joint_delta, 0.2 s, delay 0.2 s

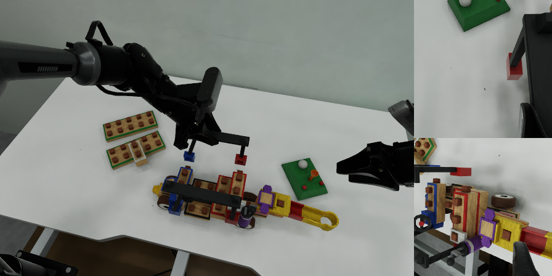R joints -14 95 -51 47 64 -45, 288 -233 226, 14 63 -76, 8 -78 -63, 36. L joints -19 109 -69 -52 50 104, 331 29 205, 1 -66 -76, -100 1 -2, 21. Camera 21 -22 643, 56 12 -82, 21 -98 0

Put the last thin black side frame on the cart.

R500500499500500500499 L489506510501490502479
